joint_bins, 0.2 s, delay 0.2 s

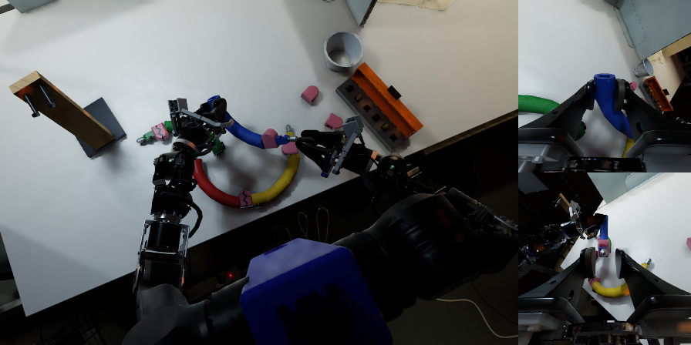R joints -22 41 -16 90 57 32 11, 231 -156 163, 75 64 -17, 43 -67 -61, 31. L joints -22 -11 37 68 -56 -6 23, 393 -11 127, 62 -65 -45, -37 -74 56, 30. Camera 93 12 919, 14 -6 -99, -41 -91 0

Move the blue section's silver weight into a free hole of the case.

129 127 127 127 127 128 128 90 128 128 128 128 128 128 128 0
